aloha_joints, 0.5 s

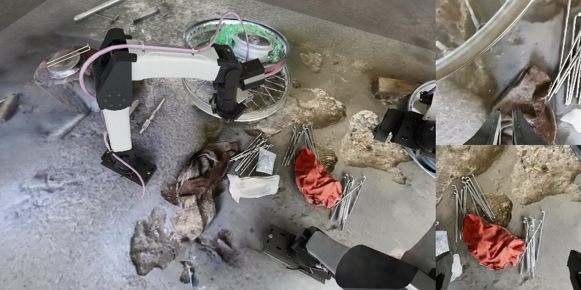R joints -13 76 90 -77 -6 -12, 284 -358 311, 46 0 -89, 0 -100 1, 90. L joints -43 109 89 -66 1 -26, 270 53 127, 4 -5 -100, -30 -95 4, 9. Camera -87 -87 714, 39 19 -90, 45 -89 0
[-0.754, 1.902, 1.552, -1.156, 0.014, -0.448, 0.10, -0.229, 1.323, 1.575, -1.351, -0.100, -0.208, 1.00]

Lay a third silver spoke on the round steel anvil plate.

[-0.925, 2.315, 1.993, -1.141, 0.008, -0.669, 0.11, -0.229, 1.323, 1.575, -1.351, -0.100, -0.208, 1.00]
